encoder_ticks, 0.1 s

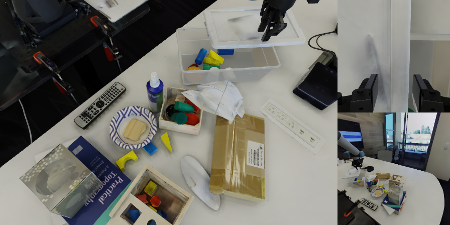R joints -154 -44 82 -128 -90 -21, 581 434 165, 0 0 -100, 73 -68 0, 36. Camera 716 -191 670, -30 34 -89, 74 67 1
298,1546,2986,587,1022,1811,36

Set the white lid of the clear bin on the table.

294,1544,2989,584,1022,1808,36
